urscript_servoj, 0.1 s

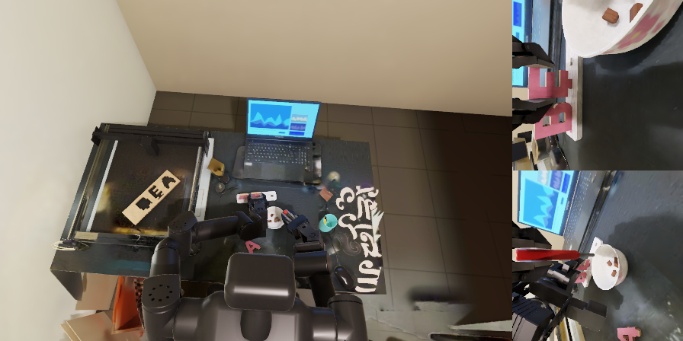R joints 13 -12 16 -141 -158 -67 -37, 388 -107 196, 64 46 -62, -62 78 -6, 16. L joints -48 16 -93 -77 -85 8 -66, 505 25 60, 70 12 -70, -17 99 0, 43. Camera 55 17 1363, 41 1 -91, 8 -100 2
servoj([0.2274, -0.2096, 0.2871, -2.4569, -2.7605, -1.1647, -0.6499]) # right
rq_move(217) # right
servoj([-0.8430, 0.2845, -1.6237, -1.3368, -1.4918, 0.1405, -1.1562]) # left
rq_move(152) # left

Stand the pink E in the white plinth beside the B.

rq_move(255) # right
servoj([-0.8375, 0.2778, -1.6255, -1.3205, -1.4942, 0.1452, -1.1477]) # left
rq_move(255) # left
